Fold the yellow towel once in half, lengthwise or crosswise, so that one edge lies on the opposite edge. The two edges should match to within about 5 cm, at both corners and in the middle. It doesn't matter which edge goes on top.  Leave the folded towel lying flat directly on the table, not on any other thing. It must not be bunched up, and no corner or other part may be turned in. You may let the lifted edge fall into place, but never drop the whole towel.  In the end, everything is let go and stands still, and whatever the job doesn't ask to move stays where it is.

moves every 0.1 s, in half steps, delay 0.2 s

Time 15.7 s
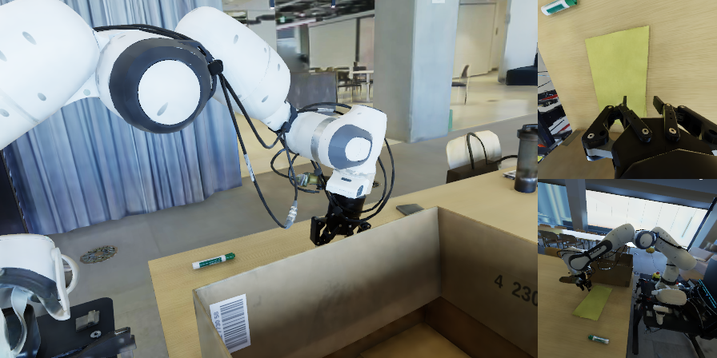C520 R528617434476597492592526528061e458505369

R472424488
R474442489
R479468492
R484486495
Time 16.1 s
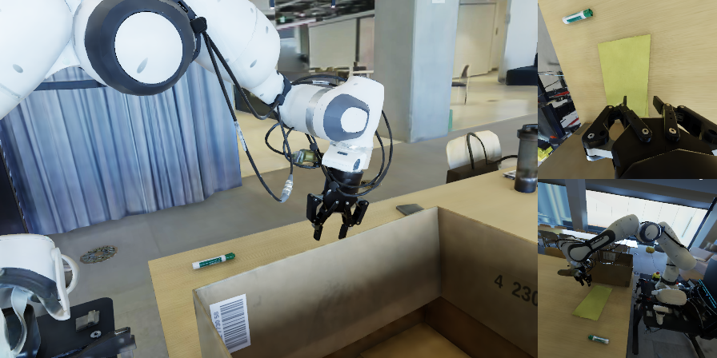C520 R526603433476597493593525529060e455495367

R488498497
R491502499
R495500501
R496498502
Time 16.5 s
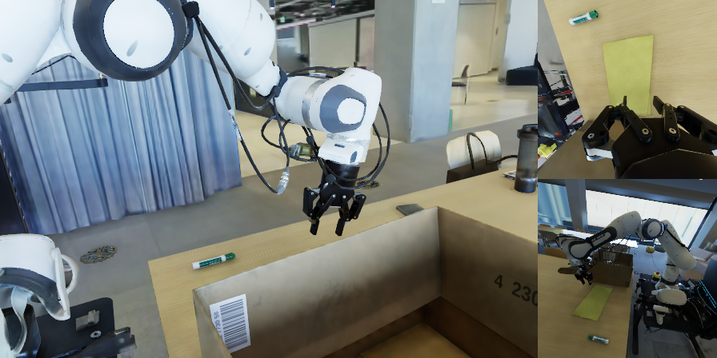C520 R524601432476597492592526529060e454492366

R498498503
hold
hold
R501498503
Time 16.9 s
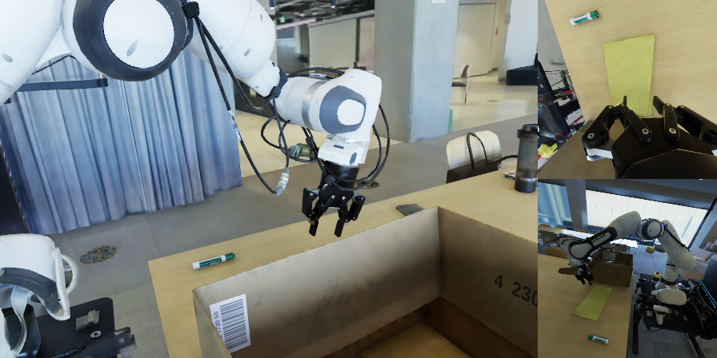C520 R524601432475597492592526528060e454492366

R502498504
R503498502
R503498502
R503500502
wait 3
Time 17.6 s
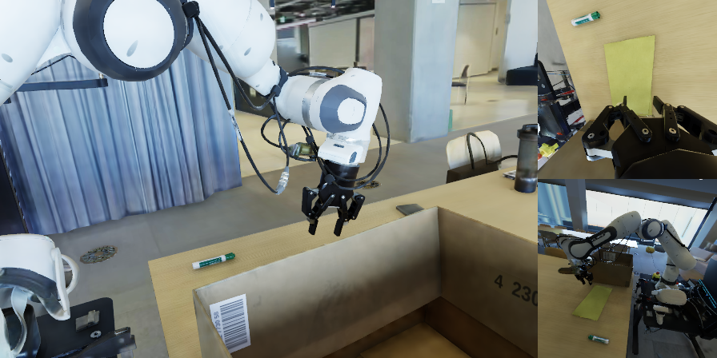C520 R524601432474596493592527528060e454492366

hold
hold
hold
hold
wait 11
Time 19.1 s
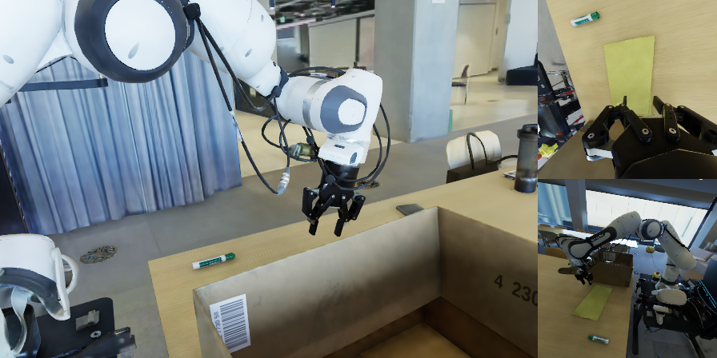C520 R524601432474596493592527528060e454492366

hold
hold
hold
